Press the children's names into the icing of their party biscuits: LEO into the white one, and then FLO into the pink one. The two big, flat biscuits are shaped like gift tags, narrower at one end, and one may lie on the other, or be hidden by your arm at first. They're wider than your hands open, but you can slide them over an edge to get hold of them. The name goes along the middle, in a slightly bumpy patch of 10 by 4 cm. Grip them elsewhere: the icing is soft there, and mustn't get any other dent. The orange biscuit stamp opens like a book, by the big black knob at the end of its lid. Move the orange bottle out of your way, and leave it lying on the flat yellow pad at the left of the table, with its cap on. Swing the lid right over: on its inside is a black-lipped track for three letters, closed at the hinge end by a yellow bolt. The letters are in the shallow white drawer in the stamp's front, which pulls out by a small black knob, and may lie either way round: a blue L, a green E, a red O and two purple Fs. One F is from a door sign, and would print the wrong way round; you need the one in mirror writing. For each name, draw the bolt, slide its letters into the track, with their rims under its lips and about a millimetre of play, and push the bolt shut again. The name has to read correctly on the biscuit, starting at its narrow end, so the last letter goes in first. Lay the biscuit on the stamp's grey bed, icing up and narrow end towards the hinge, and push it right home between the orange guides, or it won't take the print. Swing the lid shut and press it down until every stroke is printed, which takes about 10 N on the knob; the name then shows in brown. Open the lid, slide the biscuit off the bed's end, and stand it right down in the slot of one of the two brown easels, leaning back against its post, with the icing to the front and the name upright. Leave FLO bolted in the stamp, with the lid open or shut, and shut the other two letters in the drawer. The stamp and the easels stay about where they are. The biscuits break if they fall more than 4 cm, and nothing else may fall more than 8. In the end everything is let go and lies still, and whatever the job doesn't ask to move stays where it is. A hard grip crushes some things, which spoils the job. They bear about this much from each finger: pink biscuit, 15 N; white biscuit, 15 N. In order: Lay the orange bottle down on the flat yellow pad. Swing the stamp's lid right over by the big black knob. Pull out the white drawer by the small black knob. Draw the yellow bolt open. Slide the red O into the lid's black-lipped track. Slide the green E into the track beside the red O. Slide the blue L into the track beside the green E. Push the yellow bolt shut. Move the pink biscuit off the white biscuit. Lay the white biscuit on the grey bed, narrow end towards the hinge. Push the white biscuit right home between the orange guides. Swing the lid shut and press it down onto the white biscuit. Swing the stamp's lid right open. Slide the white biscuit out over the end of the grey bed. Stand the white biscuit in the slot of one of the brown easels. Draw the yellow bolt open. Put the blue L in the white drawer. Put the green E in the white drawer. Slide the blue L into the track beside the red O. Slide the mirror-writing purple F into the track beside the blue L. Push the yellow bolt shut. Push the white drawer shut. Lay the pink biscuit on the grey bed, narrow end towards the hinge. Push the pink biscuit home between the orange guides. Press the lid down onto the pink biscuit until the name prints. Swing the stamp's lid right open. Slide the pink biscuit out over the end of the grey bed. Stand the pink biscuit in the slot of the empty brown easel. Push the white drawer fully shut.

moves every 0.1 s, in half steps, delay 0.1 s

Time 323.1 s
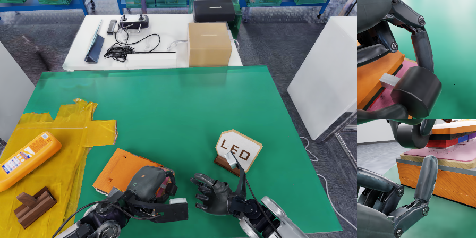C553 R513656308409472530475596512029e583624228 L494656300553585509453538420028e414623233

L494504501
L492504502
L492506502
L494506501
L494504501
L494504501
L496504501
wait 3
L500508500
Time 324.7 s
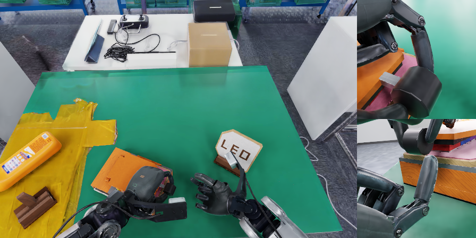C553 R513656308409472530475596512029e583624228 L493659301552585510454538419028e414623233

L507512492
L506514490
L506514490
L506514489
L505512487
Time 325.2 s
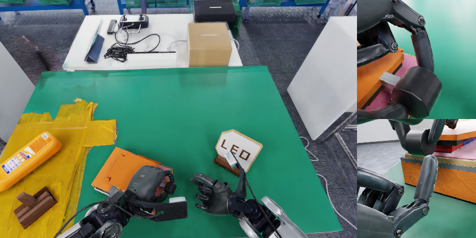C553 R513656308409472530475596512029e583624228 L493659301552585512455539420028e415623233

L503512487
L503512487
L505512487
L505512487
L503512487
L503512487
L505512487
L505512487
L503512487
L503512487
L505512487
L505512487
L503512487
L503512487
L505512487
L505512487
L505516487
L505518485
L505518485
L505516485494504501490
L505516485494504501490
L505516485494502501490
L505516485494502499490
L505516485494502499490
L505516485494502501490
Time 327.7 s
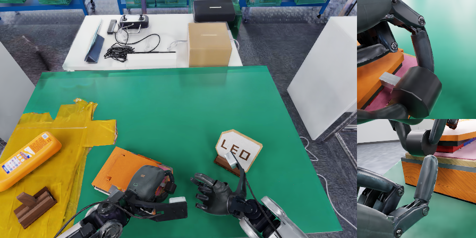C553 R513656308409472530475596512030e583624228 L493659302552584513455540420028e415623233

L505516485494502501490
L504516483494502499490
L502516483494502499490
L503516485494502501490
L505516485494502501490
L504516483494502499490
L502516483494502499490
L503516485494502501490
L505516485494502501490
L504516483494502499490
L504518483494502499490
L504522481494502501490
L504520481492504502490
L504520483492504502490
L504520481492502502490
